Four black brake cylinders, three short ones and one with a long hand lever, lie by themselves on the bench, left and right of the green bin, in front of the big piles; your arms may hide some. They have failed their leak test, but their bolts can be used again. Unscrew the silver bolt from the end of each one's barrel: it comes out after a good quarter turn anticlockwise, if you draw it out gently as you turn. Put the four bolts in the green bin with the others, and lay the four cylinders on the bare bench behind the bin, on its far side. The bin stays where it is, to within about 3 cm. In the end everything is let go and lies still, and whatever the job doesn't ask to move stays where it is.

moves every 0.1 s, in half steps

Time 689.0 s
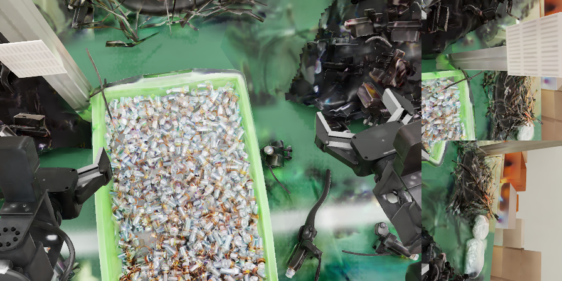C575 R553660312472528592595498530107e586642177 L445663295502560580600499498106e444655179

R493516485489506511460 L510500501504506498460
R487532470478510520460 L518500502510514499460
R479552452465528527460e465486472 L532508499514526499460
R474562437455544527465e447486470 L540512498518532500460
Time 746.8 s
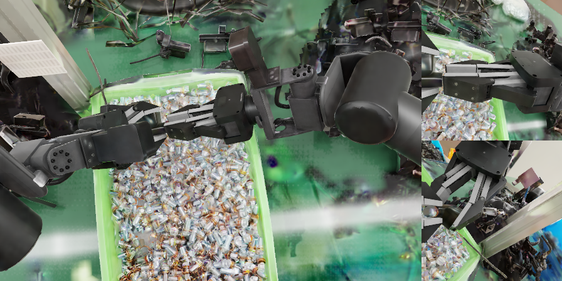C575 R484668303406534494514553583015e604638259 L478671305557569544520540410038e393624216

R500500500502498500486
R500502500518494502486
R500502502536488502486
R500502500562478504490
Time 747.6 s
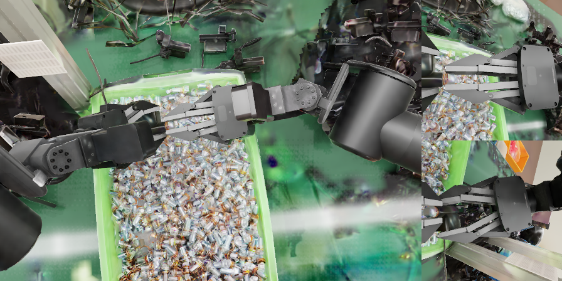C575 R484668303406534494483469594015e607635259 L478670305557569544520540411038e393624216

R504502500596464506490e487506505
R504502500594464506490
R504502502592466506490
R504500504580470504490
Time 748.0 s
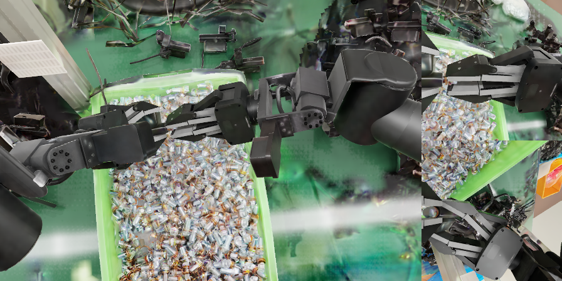C575 R485668303406534494467418547015e605635262 L478671305557569543520539410038e393624216

R506500503568474503490
R510496503546482503490
R516494504530490501490
R524492504514496499490
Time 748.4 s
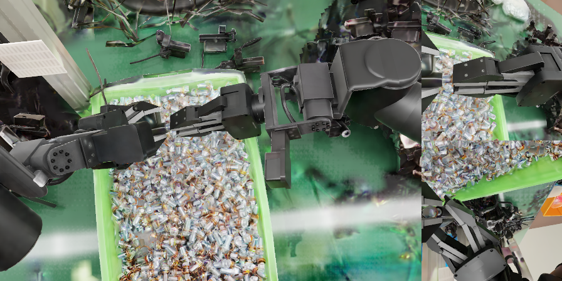C575 R487667303406534494465408516015e606632264 L478671305557569544520539410038e393624216

R528490505
R526490505
R522492502
R512494501
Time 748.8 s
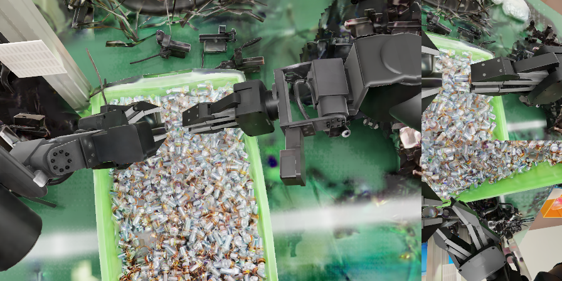C575 R492666303406535494465408515015e609630264 L478671305557569544520540410038e393624217

R504498500
hold
hold
R502508498500498496490 L498504518495498508490
R504516498501498490490 L498510536492494515490
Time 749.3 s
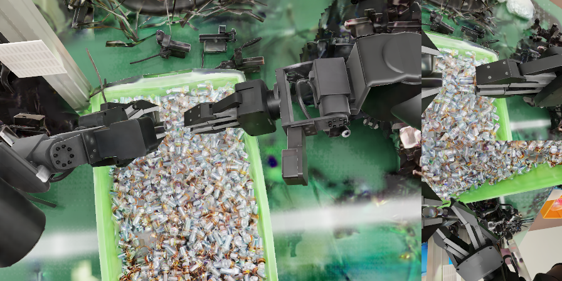C575 R492666303407536493463408515015e609630264 L478672307554573543520538410038e395625221

R506530499502500480490 L499510570487492531490
R508536499502500476490 L496514592482490542490
R506542497503498474490 L492510618478488552490
R504548498503498470490 L483518625469486561490
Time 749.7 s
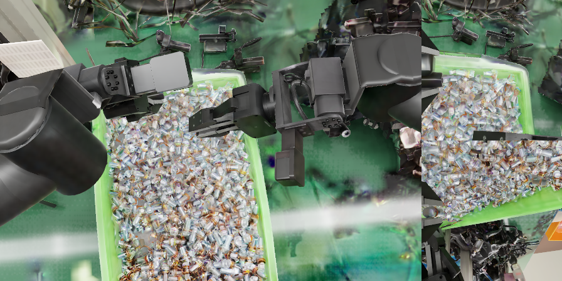C575 R494674303415552494448416514015e608629265 L475677324524592531517527405038e409625247

R498550498503498468490 L472520618466490555490
R496548498503500468490 L461520606465492547490
R496540498503500472490 L447530587466492533490
R496534498502498476490 L448534575470494521490
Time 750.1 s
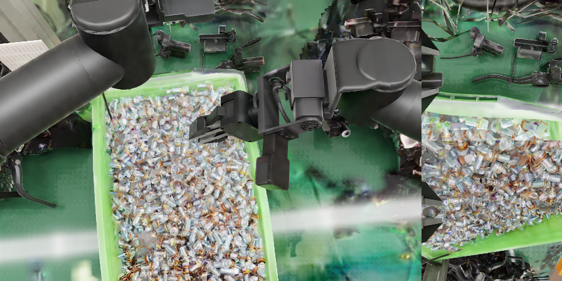C575 R494684303428569495431429513015e605630267 L469684343497600507515507401038e430612271

R498526500502500482490 L450538553475492509490
R498522500501500488490 L462536538481494504490
R500518500501500492490 L473532523490496503490
R500516500 L481526512
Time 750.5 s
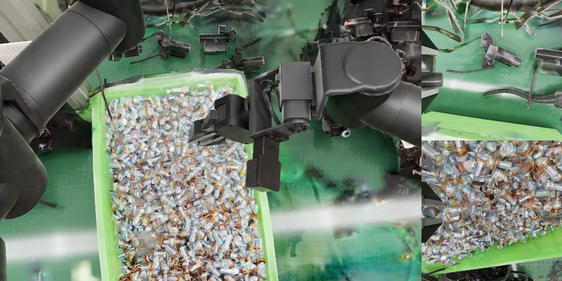C575 R494687303433574495426434512015e603631268 L463690350494600496518497402038e444611275

R500510500 L492514503
R500506500 L496508498
hold
hold
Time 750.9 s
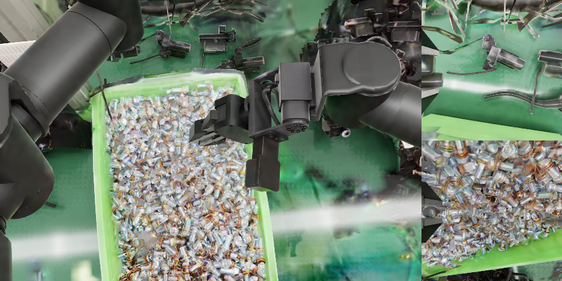C575 R494688303434575496425434512015e602631268 L462692351494600496518497402038e446612275

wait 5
L486522482496492496490
L472544465493484491490
L467560466493482491490
L476562477495486493490
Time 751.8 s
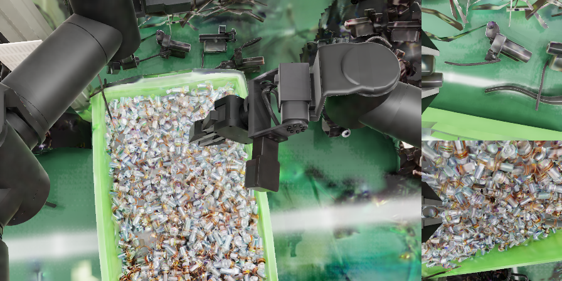C575 R494689303434575496425435512015e602631268 L461698347498600493523493403038e444614274

L500500500500500500490
L500500500500500500490
L510484521506502497490
L496504504
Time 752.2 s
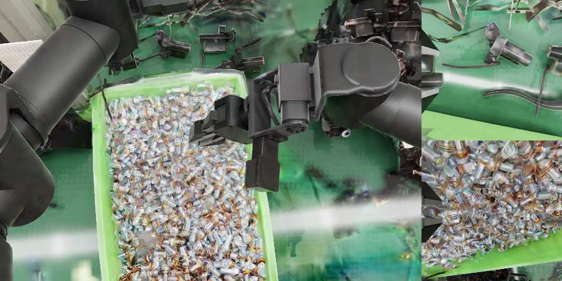C575 R494689303434575496425435512015e602631268 L460699347499600493525493403038e445615274

hold
hold
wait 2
L493510493499494510490
L486524484498488520490
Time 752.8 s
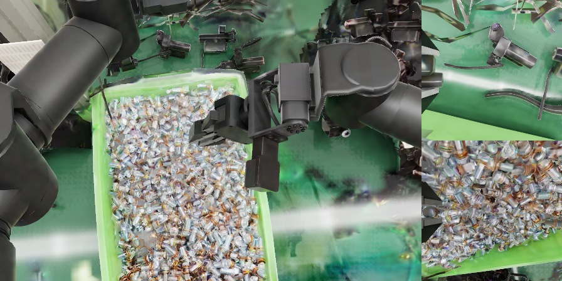C575 R494689303434575496425435512015e602631268 L459700347495600492528494404038e446615274

L482536484498492516490
L477540488499496508490
L473540491
L479538494
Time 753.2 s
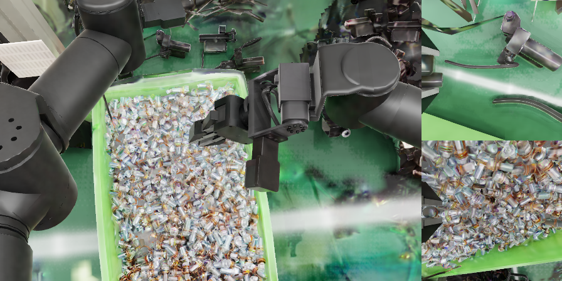C575 R494689303434575496425435512015e602631268 L455707345490599492531495405038e451618273

L485530494
L488520497
L492514497
L496510500
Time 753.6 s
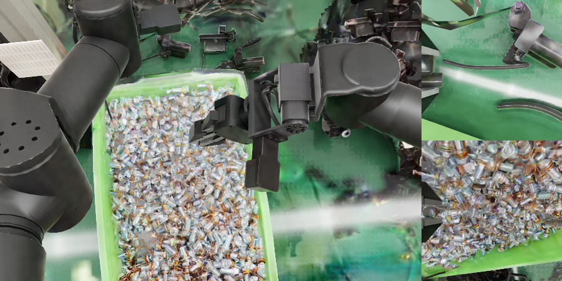C575 R494689303434575496425435512015e602631268 L453711344490599492531495405038e455619273

L496506500e520500500
hold
hold
hold
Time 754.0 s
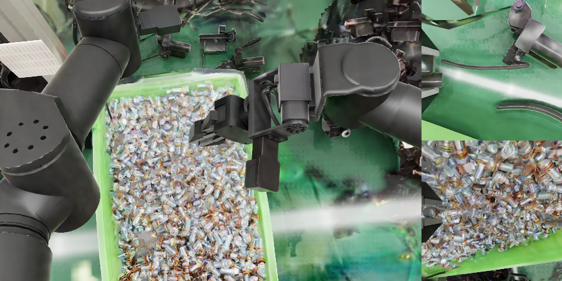C575 R494689303434575496425435512015e602631268 L453712344490599492531495405038e456619273

R500498500500500500516 L498500500500500500514
R500498500500500500516 L498498500500500500507
R506488501500500500514 L502490500500500500505
R510480499 L508482501e478496502
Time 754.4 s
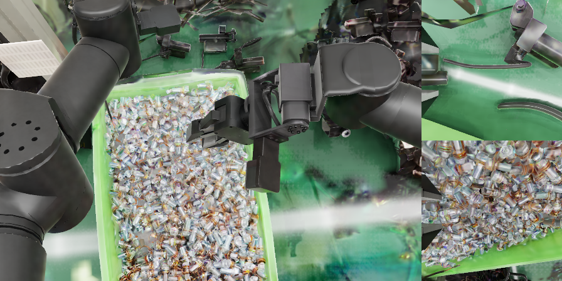C575 R494688303434575495425435512030e603630268 L453711343490599491532495405045e454619273

R526466503 L517466506
R536458502 L523452510
R550448503502498500500 L531432513
R556444500 L535420514
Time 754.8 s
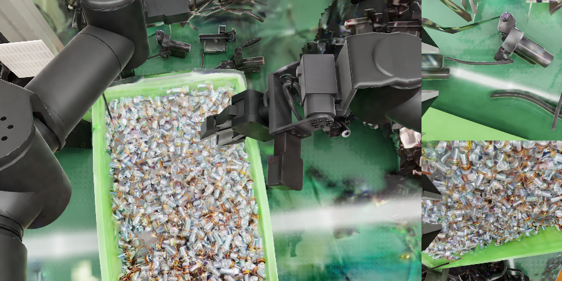C575 R502679302433574494425434512030e610626266 L458701344491599491532494405045e448616274

R560442502 L541404512
R558444500 L544396507
R550454501 L545394493
R542462500 L542396478
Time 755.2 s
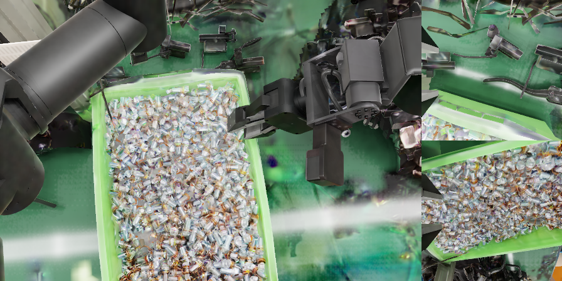C575 R512670302433574495426434511030e619619263 L467682343491599491532494406045e443608276

R530472499 L540410460
R522478502 L539422450
R512488501 L529446453
R506494503 L520462464
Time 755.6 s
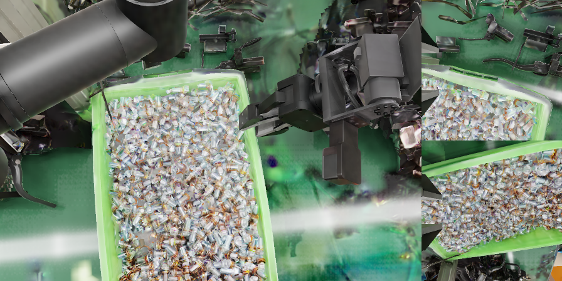C575 R516666301434575495425434511030e622616262 L474669335491599491532495405045e437602277

L508482481
L503492494e498482504
Le500486502
L498494502
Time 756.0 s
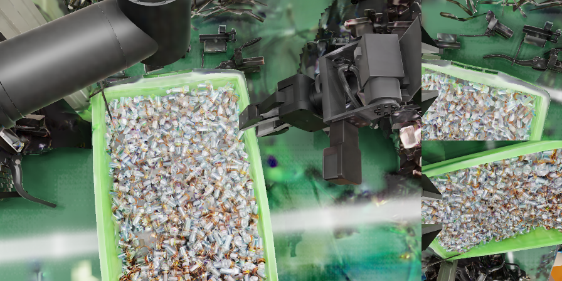C575 R516666301434575495425434511030e622616262 L475667333491599491531495405045e436599277

hold
hold
hold
hold
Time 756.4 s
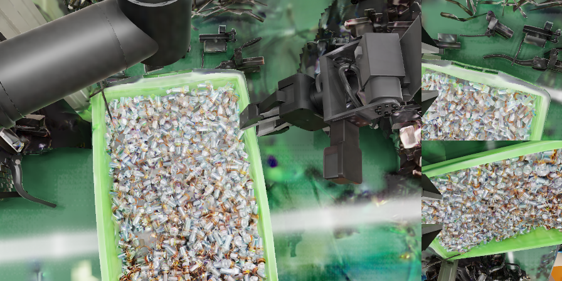C575 R516666302434575495425434511030e622616262 L475667332490599492531495405045e436599277

hold
hold
hold
hold
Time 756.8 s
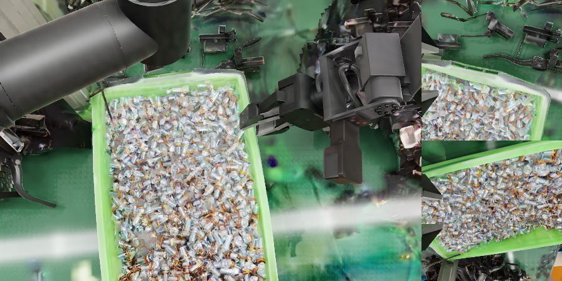C575 R516666302434575495425434511030e622616262 L475666333490599492531495405045e436599277

hold
hold
hold
hold
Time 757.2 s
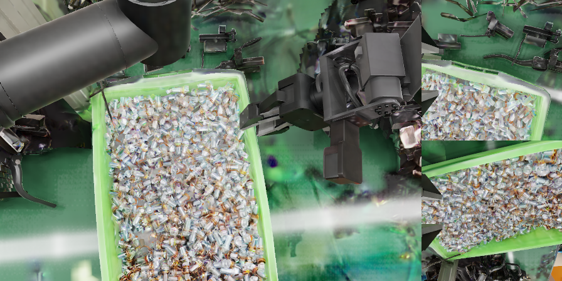C575 R516666302434575495425434511030e622616262 L475666333490599492531495405045e436599277

hold
hold
hold
hold
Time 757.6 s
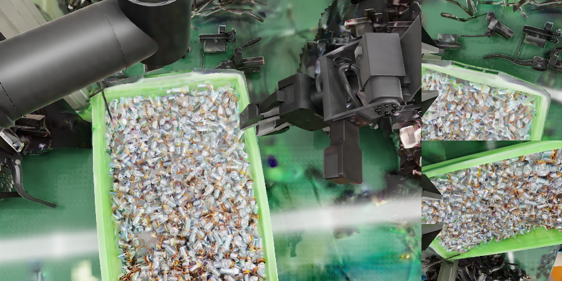C575 R516666302434575495425434511030e622616262 L475666333490599492531495405045e436599277

done
